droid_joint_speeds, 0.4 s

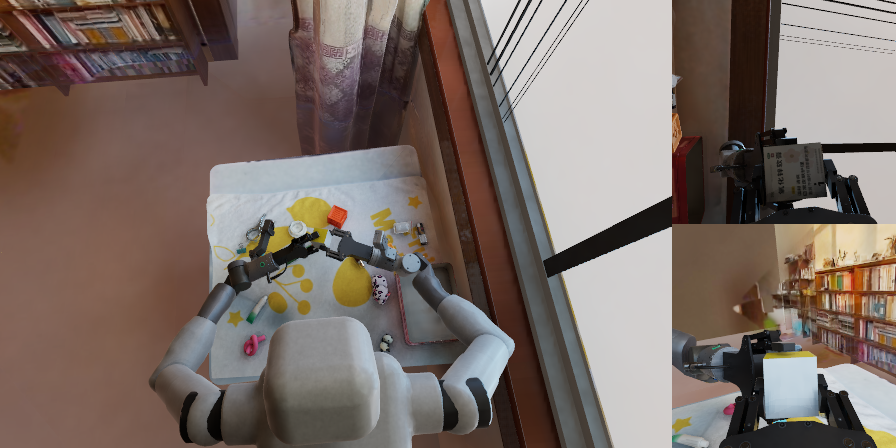R joints 26 35 -57 -71 55 -33 44, 433 5 218, 30 93 20, 95 -30 -2, 44. L joints -18 35 40 -76 -124 50 -28, 434 28 218, 34 -92 19, 10 24 97, 56. Camera 42 -12 1282, 38 -1 -92, -4 -100 0

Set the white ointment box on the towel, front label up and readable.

[0.00, 0.00, 0.00, 0.00, 0.00, 0.00, 0.00, 0.48, 0.00, 0.00, 0.00, 0.00, 0.00, 0.01, 0.01, 0.49]
